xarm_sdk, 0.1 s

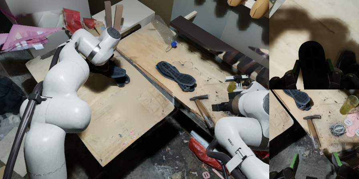R 460 -286 314, 42 7 -91, 21 -98 2, 72. L 709 366 123, -1 47 -89, 100 -3 -3, 56. Camera -4 43 1206, 49 5 -87, 10 -99 0
right.set_servo_cartesian([460.1, -286.4, 313.8, 178.6, -25.1, 12.8])
right.set_gripper_position(711)
left.set_servo_cartesian([709.2, 366.0, 123.1, -177.8, -27.7, 87.1])
left.set_gripper_position(555)

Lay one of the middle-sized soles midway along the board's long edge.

right.set_servo_cartesian([500.9, -266.6, 300.7, 179.2, -25.2, 16.0])
right.set_gripper_position(712)
left.set_servo_cartesian([671.4, 380.8, 129.0, -179.2, -29.5, 96.5])
left.set_gripper_position(172)
